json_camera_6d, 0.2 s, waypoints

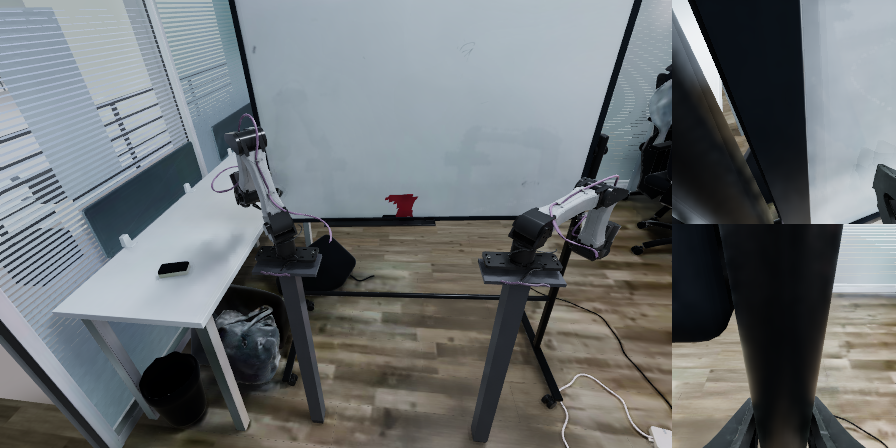R 948 25 1371, 17 -35 92, 98 1 -18, 24. L -274 -138 1453, 38 -23 90, 92 22 -33, 90. Camera 833, -9 -85 -53
{"right": {"position": [0.948, 0.025, 1.371], "rotation": [-0.055, -0.935, -0.351, 0.984, 0.008, -0.176], "gripper": 0.024}, "left": {"position": [-0.274, -0.138, 1.453], "rotation": [0.122, -0.949, -0.292, 0.918, 0.220, -0.330], "gripper": 0.090}}

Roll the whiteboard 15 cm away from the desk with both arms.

{"right": {"position": [0.998, 0.039, 1.347], "rotation": [-0.008, -0.944, -0.329, 0.954, 0.092, -0.286], "gripper": 0.000}, "left": {"position": [-0.217, -0.139, 1.437], "rotation": [0.085, -0.943, -0.322, 0.849, 0.238, -0.473], "gripper": 0.090}}
